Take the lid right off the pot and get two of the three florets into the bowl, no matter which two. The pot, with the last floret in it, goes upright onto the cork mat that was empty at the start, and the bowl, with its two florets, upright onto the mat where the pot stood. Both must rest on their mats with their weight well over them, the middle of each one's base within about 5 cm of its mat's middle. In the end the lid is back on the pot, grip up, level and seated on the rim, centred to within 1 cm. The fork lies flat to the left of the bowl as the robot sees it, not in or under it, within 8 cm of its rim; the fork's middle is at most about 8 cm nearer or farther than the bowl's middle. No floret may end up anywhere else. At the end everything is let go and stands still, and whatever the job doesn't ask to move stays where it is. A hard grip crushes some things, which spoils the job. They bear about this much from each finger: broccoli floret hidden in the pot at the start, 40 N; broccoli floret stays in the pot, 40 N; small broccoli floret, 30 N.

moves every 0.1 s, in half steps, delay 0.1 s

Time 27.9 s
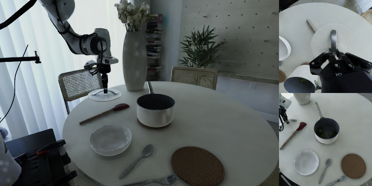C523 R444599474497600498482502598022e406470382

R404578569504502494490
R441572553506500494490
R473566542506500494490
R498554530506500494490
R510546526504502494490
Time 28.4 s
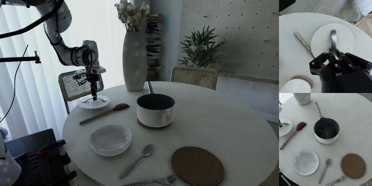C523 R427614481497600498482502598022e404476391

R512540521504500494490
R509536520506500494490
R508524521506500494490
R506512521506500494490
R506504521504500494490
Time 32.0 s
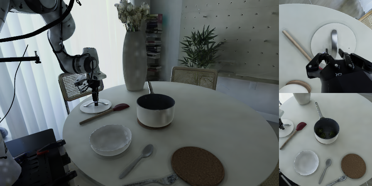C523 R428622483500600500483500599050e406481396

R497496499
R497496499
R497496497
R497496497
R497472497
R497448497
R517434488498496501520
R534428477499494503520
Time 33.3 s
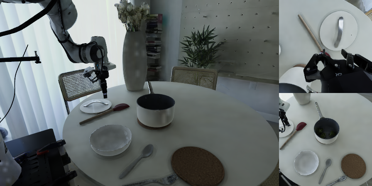C523 R448606477502600499475501597071e408474386

R646444415502478506500
R646446421502476506500
R647446425501476504500
R651448428501476504500
R654450431501476504500
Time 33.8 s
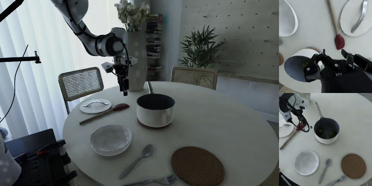C523 R478595460502600499462501593071e415471377

R656454433502476506500
R660456436502476506500
R658464443502478506500
R656472448502478506500
R631484463502482506500
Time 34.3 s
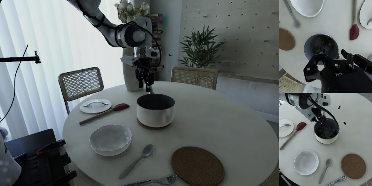C523 R507584444502600499450502587071e423472372

R608492476502484506500
R569504496504488505500
R538510510504492505500
R516514515504496505500
R507514514503496503500
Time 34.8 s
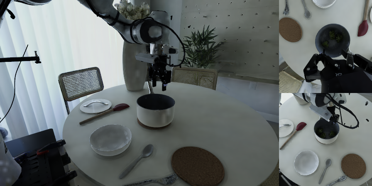C523 R523580438501600499444502583071e430477371

R505512513
R502510512
R504508511
R503506508
R501504504
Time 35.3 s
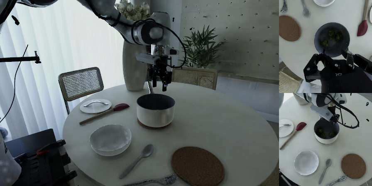C523 R524582440500600500443500582071e431479372

hold
hold
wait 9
R487510481502488510500
R474520465504474522500
R461536446510456533500
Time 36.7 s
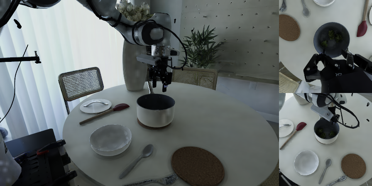C523 R523583439498600500440499580071e432479372

R455550435517446541500
R459570451517454534500
R464582471516464526500
R466598493512478515500
R463608509508488510500
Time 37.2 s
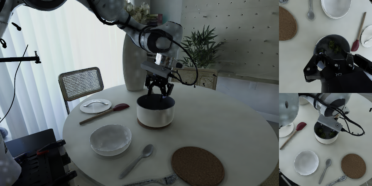C523 R516592429477597503423480561071e436482368

R469602515505494502500
R476594515
R483576512
R487562511
R491552510
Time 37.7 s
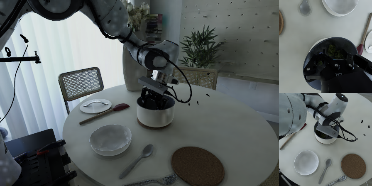C523 R510609430473596503422476558071e440487369

R491550510
R491550510
R490552508
R493540509
R496526508
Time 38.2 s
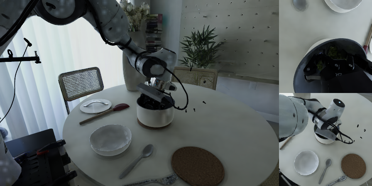C523 R508616430473596503422476558071e441489371

R500514506
R503508508
R503506508
R502506506
R499506504
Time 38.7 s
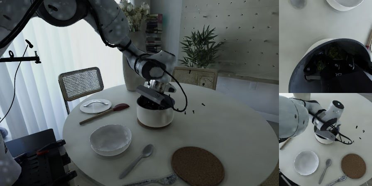C523 R508618431474596503422477558071e442490371

R498506501
R499504498
hold
R502500495
R503498497
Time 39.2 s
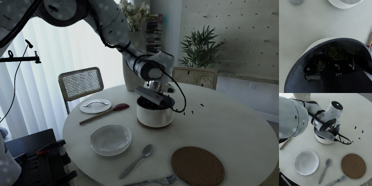C523 R507619432474597504422477558071e442490371

hold
hold
hold
hold
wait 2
R500500500500500500460
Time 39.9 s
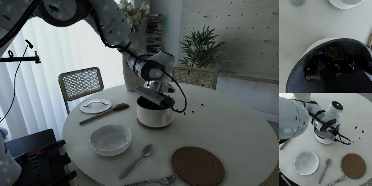C523 R508619431475597504421477557071e442490370

R500500500500500500460
R500500500500500500460
R500500500500500500460
R500500500500500500460
R500500500500500500460
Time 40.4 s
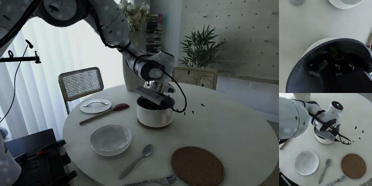C523 R508619431475597504421477557039e442490370

R500500500500500500463
R500500500500500500463
R500500500500500500463
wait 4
R508468499
R516438496
R528396494
R533364490
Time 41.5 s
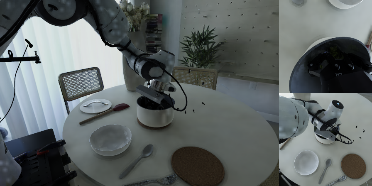C523 R509616431475597505421477557038e441489370

R534348488
R534346488
R517368483499508503490
R503390478496514501490
R458428456493526498490
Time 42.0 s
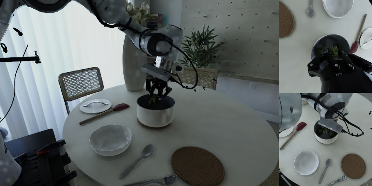C523 R516591430477597504421478558037e436481366

R419452434490536495490
R374484410488546491490
R347504394488552490490
R327520386489558487490
R319530383490560484490
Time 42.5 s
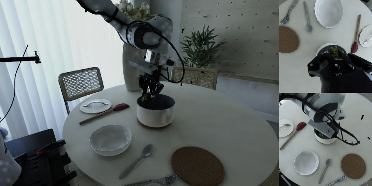C523 R504586419481598502435486575037e423469361

R320538386491560482490
R321544388493560481490
R329548392495560481490
R337554396495560481490
R361552410498552482490
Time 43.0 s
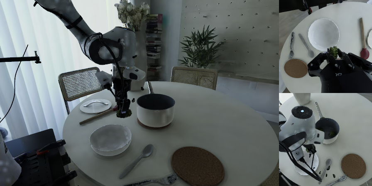C523 R475597400491600500464496593037e402457352

R383552423498546484490
R425552451499532485490
R456554473498522490490
R482554492500514494490
R496558501501510497490
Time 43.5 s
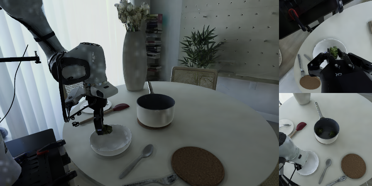C523 R456608388499600500485500599037e393455349

R504556505500506500490
R508552504
R510538503
R512522504
R517510505
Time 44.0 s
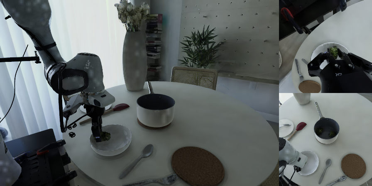C523 R454616387499600500486500599037e401457352

R517504505
R517502505
R516504503
R513504502
R509504501
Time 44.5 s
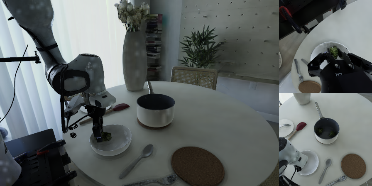C523 R456616388500600500488500599037e402457353

R504504501
hold
hold
hold
hold
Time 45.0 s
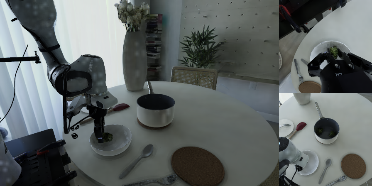C523 R457617388499600500488500599037e404458353

hold
R500498500502500499516
R500498500502500499516
R497498499500500500516
R497498499500500500510
hold
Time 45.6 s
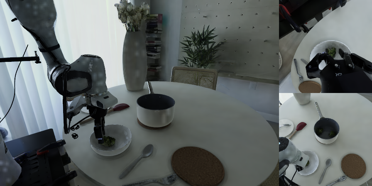C523 R457617388500600500488500599052e404458353

hold
hold
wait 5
R497470499
R497440499
R503418503500504500517
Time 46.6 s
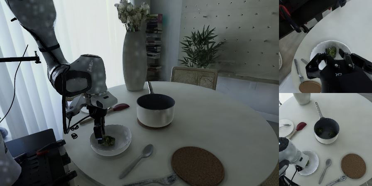C523 R457616388499600500489500599053e402458353

R505404509500506500517
R536402534499518498514
R565406557500528500505
R600418583498540501500
R623430598499546503500
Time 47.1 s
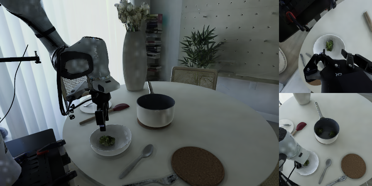C523 R463601391501600501500499600071e391455348

R638446605498550505500
R650464607498550505500
R656478607496552508500
R661486610496552508500
R662490611495554508500
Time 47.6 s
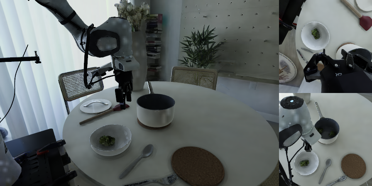C523 R486586408503600503530497595070e400457352

R664492613494554506500
R659496610494550506500
R653498606493548505500
R631504586493540505500
R611510570493534505500
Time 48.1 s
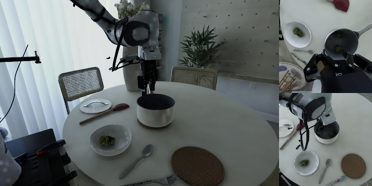C523 R511580426501600503558497581070e419466362

R576516545494522502500
R548518527494512502500
R528518513494506502500
R515516505492504503500
R511514502492504503500
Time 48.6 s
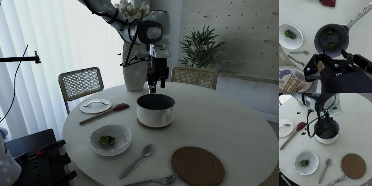C523 R522580433500600503566498575070e428474367

R509514501494504500500
R510514503
R507512502
R503506501
hold
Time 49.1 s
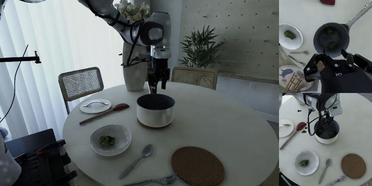C523 R523582434500600500568500574070e429476369

hold
R499496498
R497496499
R497498497
R497498497
R497498497
R497498497
R497498497
R497498497
R497498497
R497498497
R497498497
R495498498
R495498498
R495500498
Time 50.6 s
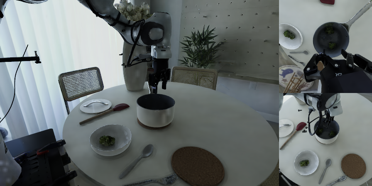C523 R523582434500600500568500573070e430476369

hold
hold
hold
hold
hold
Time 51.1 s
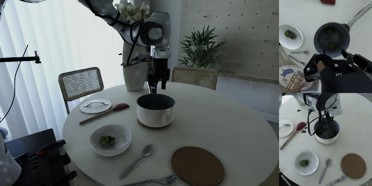C523 R522582433500600500568500573070e430476368

hold
R496516508512498515518
R488532515525498527518
R479558525542498546515
R477578532555500559506
R482588538552500556500
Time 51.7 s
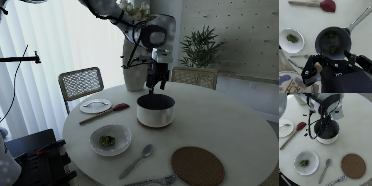C523 R518586434487599511568501574088e432478367

R487592547547500547500
R484594557532498531500
R478596568521498518500
R477588566513498508500
R483578564510500503500
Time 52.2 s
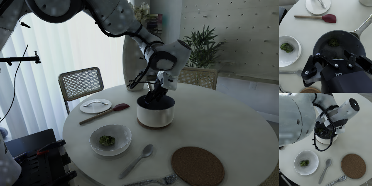C523 R512603438465589529567502574088e443488364

R489566553509502501500
R492556543507502502500
R494550536506502500500
R495548532506502500500
R495548532506502500500
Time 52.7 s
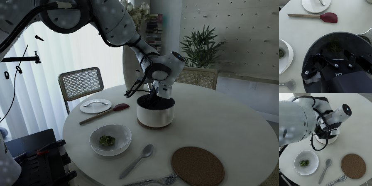C523 R508614444464588530567502575088e446493368

R493548532506502500500
R497536527506502500500
R502526523506502500500
R505514519507502502500
R506510517507504502500
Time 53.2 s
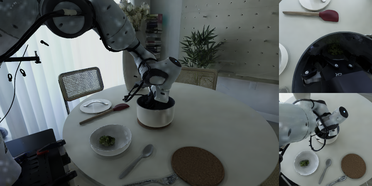C523 R506619446464588530566502575088e447496369

R508508516507504502500
R507508514507502502500
R507508512
R508508510
R507504508
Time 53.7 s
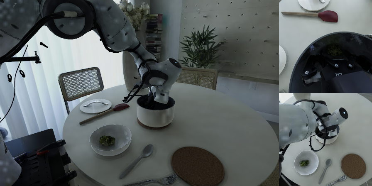C523 R506620447464588532567501574088e447496369

R506500506
R505498502
R503498501
hold
hold
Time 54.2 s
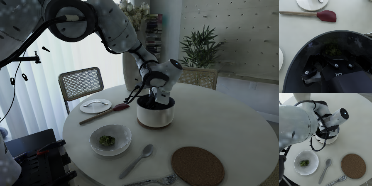C523 R507621448464587533567500574088e448498369

R497498499
hold
hold
R497500497
hold
R497500497
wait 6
R499500498499500498460
R499500498499500498460
R499500498499500498460
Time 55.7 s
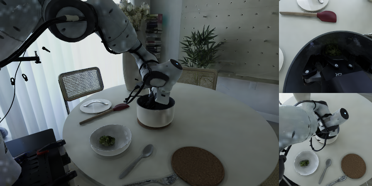C523 R507621448463587533567500574080e448498369

R499500498499500498460
R499500498499500498460
R499500498499500498460
R499500498499500498460
R499500498499500498460
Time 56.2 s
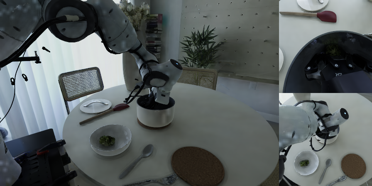C523 R507621448463587533567500574063e448498369

hold
hold
hold
hold
R510470488
R522444479
